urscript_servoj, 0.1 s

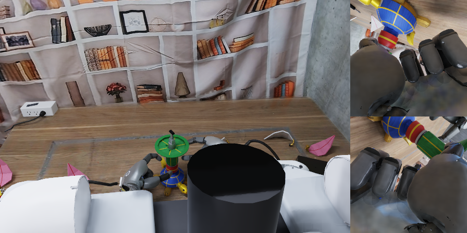R joints -47 -59 -45 -115 26 -3 -9, 489 -33 140, 0 93 -36, -95 11 28, 64, tips -40 -136 230, -36 -209 230, -7 -148 128, 12 -151 122, 32 -151 116. L joints 56 50 51 -114 3 17 39, 482 41 88, 40 -77 -50, 89 45 2, 59, tips -49 135 234, -49 205 233, -12 147 136, 10 150 133, 29 151 125. Camera -204 71 813, 80 -8 -59, -10 -99 0
servoj([-0.8248, -1.0365, -0.7837, -2.0007, 0.4552, -0.0609, -0.1525]) # right
rq_move(85) # right
set_thumb([-0.040, -0.136, 0.230]) # right
set_index([-0.036, -0.209, 0.230]) # right
set_middle([-0.007, -0.148, 0.128]) # right
set_ring([0.012, -0.151, 0.122]) # right
set_little([0.032, -0.151, 0.116]) # right
servoj([0.9829, 0.8640, 0.8825, -1.9954, 0.0438, 0.3016, 0.6735]) # left
rq_move(100) # left
set_thumb([-0.049, 0.135, 0.234]) # left
set_index([-0.049, 0.205, 0.233]) # left
set_middle([-0.012, 0.147, 0.136]) # left
set_ring([0.010, 0.150, 0.133]) # left
set_little([0.029, 0.151, 0.125]) # left

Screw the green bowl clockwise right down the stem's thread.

servoj([-0.7679, -1.0069, -0.8036, -1.8988, 0.4363, 0.0143, -0.0392]) # right
rq_move(80) # right
servoj([0.9591, 0.8229, 0.9006, -1.9507, 0.0539, 0.2954, 0.6699]) # left
rq_move(91) # left
set_index([-0.049, 0.204, 0.233]) # left
set_ring([0.010, 0.149, 0.133]) # left
